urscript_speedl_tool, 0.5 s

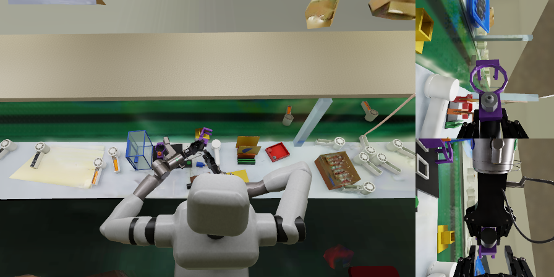R -15 1079 559, -51 2 86, 7 -100 6, 44. L -34 1082 627, 76 10 65, 7 -99 7, 30. Camera 1234, 0 85 52, 100 0 0

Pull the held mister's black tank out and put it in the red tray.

speedl(in_tool([-0.001, -0.001, 0.037, 0.02, 0.02, -0.01]), a=5) # right
rq_move(94) # right
speedl(in_tool([0.000, 0.001, 0.000, 0.00, 0.00, 0.00]), a=5) # left
rq_move(255) # left
